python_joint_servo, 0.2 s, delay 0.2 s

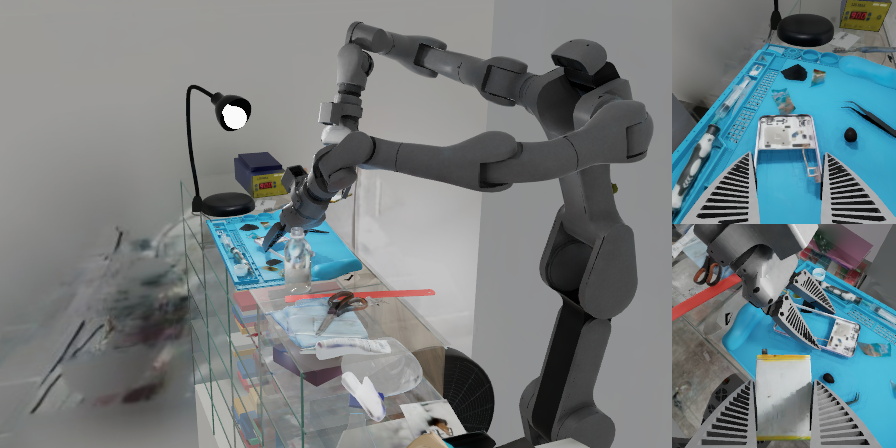R joints 37 -85 -88 -118 92 -77 15, 493 -255 128, 33 36 -87, 63 -77 -8, 61. L joints -8 4 76 -51 -44 42 -43, 633 -225 25, 15 -66 -73, -97 -23 1, 75. Camera 1191 1560 768, -34 -87 -35, -93 36 0
right.servo_j([0.643, -1.479, -1.536, -2.062, 1.601, -1.336, 0.262])
right.gripper.move(0.061)
left.servo_j([-0.147, 0.069, 1.335, -0.897, -0.760, 0.727, -0.749])
left.gripper.move(0.075)

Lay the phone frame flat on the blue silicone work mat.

right.servo_j([0.610, -1.465, -1.557, -1.870, 1.648, -1.329, 0.464])
right.gripper.move(0.050)
left.servo_j([-0.148, 0.048, 1.348, -0.853, -0.746, 0.702, -0.769])
left.gripper.move(0.088)
